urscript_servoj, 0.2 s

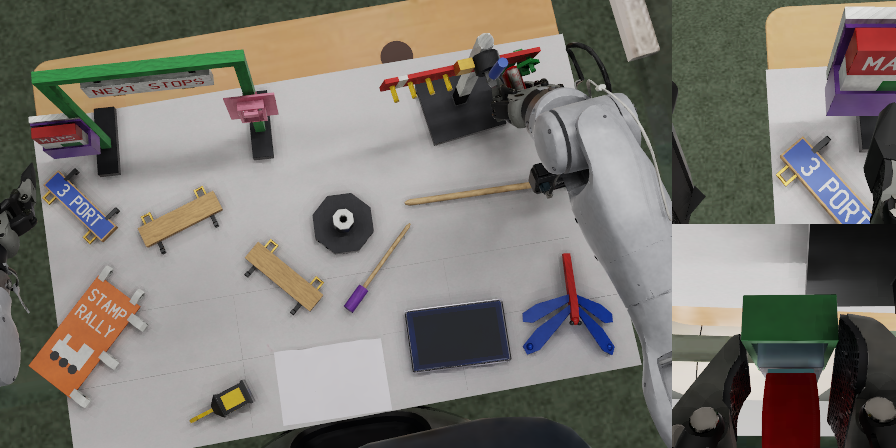R joints -56 -65 66 -71 121 -7 -56, 557 -284 60, 51 5 -86, -10 100 0, 35. L joints 69 -25 -48 -94 19 16 0, 526 397 183, 89 -6 -45, -5 -100 2, 74. Camera 225 27 1186, 17 -3 -99, -17 -98 0
servoj([-0.9744, -1.1272, 1.1565, -1.2387, 2.1077, -0.1256, -0.9825]) # right
rq_move(182) # right
servoj([1.2039, -0.4297, -0.8389, -1.6424, 0.3291, 0.2764, -0.0044]) # left
rq_move(99) # left

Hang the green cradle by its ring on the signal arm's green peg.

servoj([-0.9775, -1.1351, 1.1516, -1.2284, 2.1033, -0.1295, -0.9744]) # right
rq_move(227) # right
